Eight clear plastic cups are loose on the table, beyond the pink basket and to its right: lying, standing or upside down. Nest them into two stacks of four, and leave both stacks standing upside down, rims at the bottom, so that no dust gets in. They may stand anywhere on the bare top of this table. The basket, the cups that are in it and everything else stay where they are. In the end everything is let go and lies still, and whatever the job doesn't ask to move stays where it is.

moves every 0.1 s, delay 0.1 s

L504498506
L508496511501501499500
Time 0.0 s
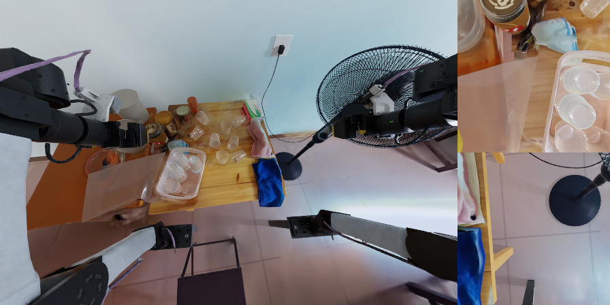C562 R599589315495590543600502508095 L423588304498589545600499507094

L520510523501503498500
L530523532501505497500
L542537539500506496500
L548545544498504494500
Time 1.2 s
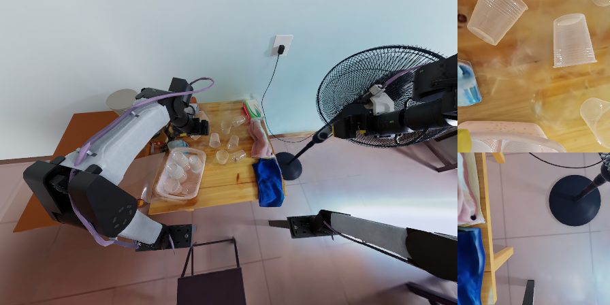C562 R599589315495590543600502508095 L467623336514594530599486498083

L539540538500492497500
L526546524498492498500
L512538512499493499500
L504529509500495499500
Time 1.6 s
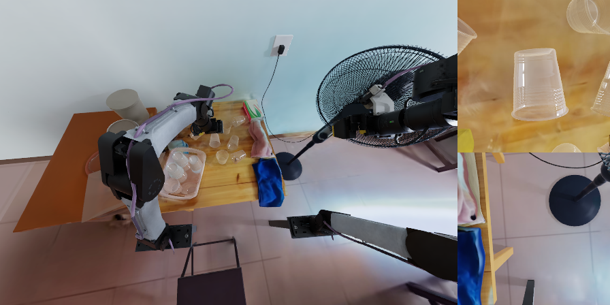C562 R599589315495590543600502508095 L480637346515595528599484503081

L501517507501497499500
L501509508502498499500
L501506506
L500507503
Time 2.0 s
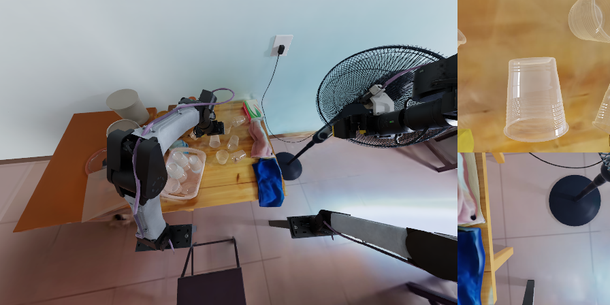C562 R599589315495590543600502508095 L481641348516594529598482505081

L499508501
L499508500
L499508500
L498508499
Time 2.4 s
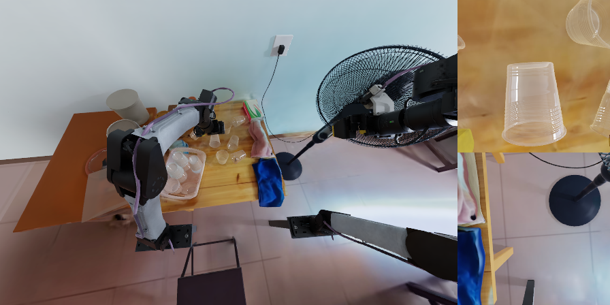C562 R599589315495590543600502508095 L481641349516594530598482505081

L498508500
L498508499
L499508500
L499508500
L499507500
L499507500
L499507500
L499507500
L499507500
L499507500
L499506500
L499504500
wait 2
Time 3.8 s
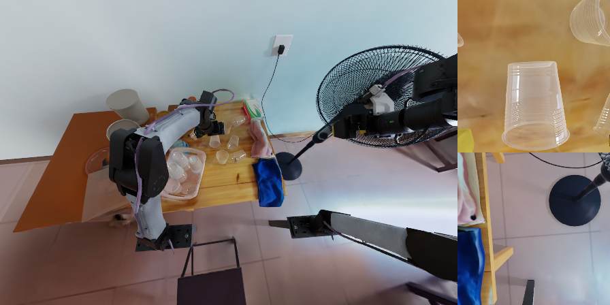C562 R599589315495590543600502508095 L481642348516594529598482506081

hold
L500506500
L502513500
L503525503500498501500
L503535505
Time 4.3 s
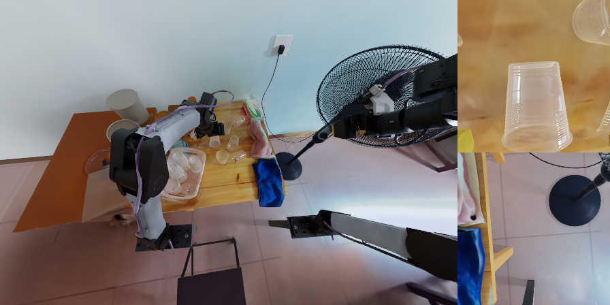C562 R599589315495590543600502508095 L481645348515594529598482507081

L503535506
L503529507
L505517508503499500500
L505509509504500499500
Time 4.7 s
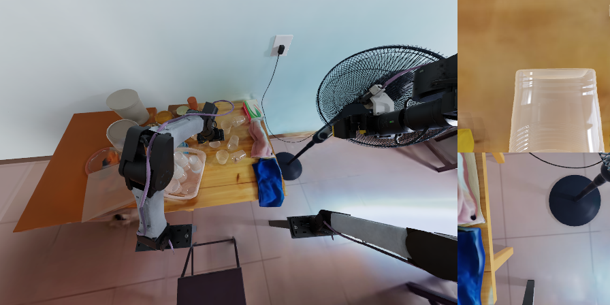C562 R599589315495590543600502508095 L480657349513595527598484509081

L505505506503500499500
L504504503
L503503502501500500495
L503502500501501500495
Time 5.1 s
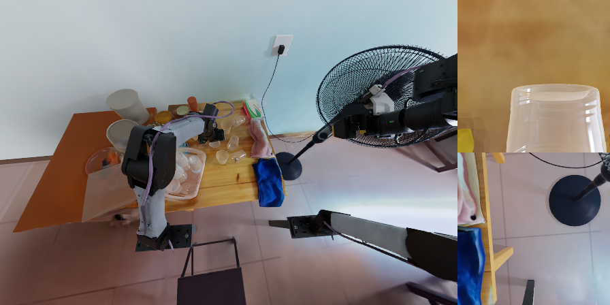C562 R599589315495590543600502508095 L481659350514595529598483509079

L503501500501501500491
L502501499500501500491
L502499500500501500491
L503499500500501500491
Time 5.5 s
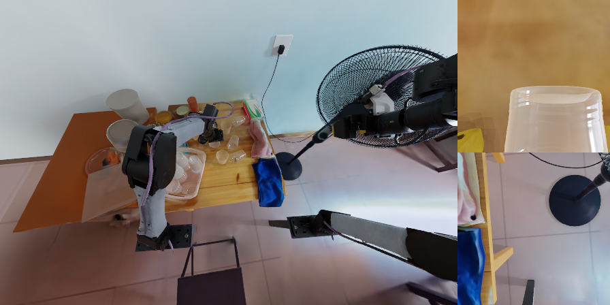C562 R599589315495590543600502508095 L481659350514594530598483509067

L503499500500501500491
L503499500500501500491
L503499500500501500491
L502499500500501500491
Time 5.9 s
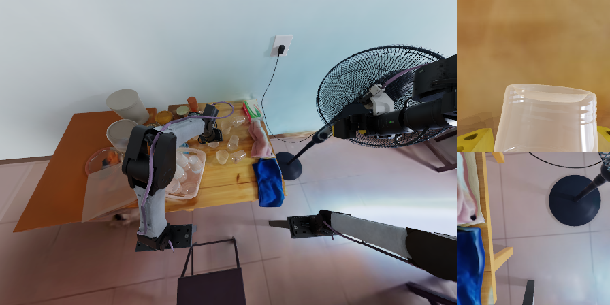C562 R599589315495590543600502508095 L481659350514594530598483509056

L502499500500501500491
L502499500500501500495
L502499500500501500495
L502480498501502500495
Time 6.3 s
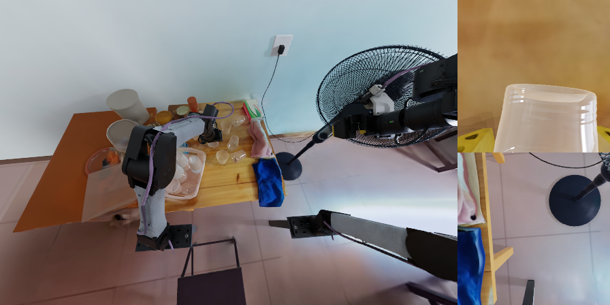C562 R599589315495590543600502508095 L481659350514594530598483509055

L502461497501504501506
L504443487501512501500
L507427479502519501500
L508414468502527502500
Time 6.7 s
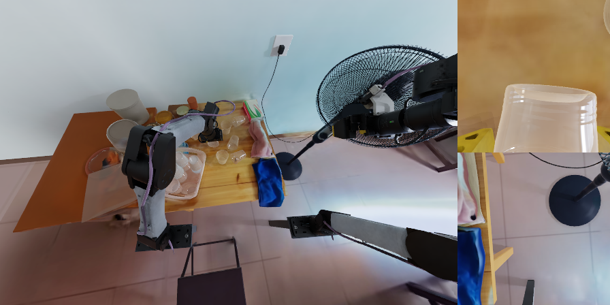C562 R599589315495590543600502508095 L481655349513595527599485505056

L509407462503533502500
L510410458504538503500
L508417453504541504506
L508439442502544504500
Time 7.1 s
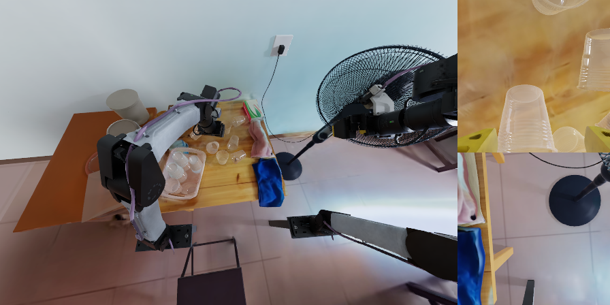C562 R599589315495590543600502508095 L485630341518595526596488476051

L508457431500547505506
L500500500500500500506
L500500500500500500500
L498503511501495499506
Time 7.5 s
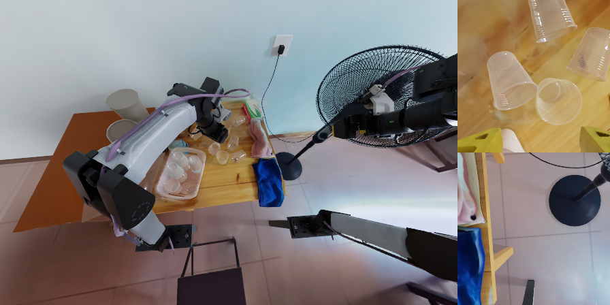C562 R599589315495590543600502508095 L489620330522595521585491449045

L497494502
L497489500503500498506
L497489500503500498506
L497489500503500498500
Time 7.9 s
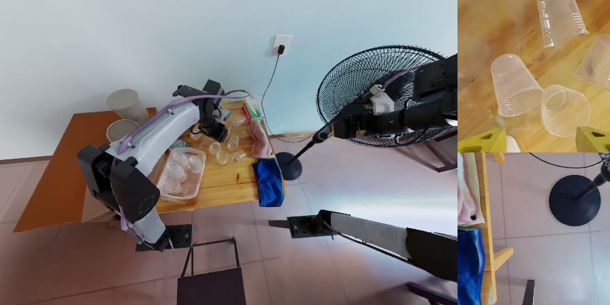C562 R599589315495590543600502508095 L489623332521596520587492451040

L497489500503500498506
L497489500
L497489500502500499506
L498490500502500499506
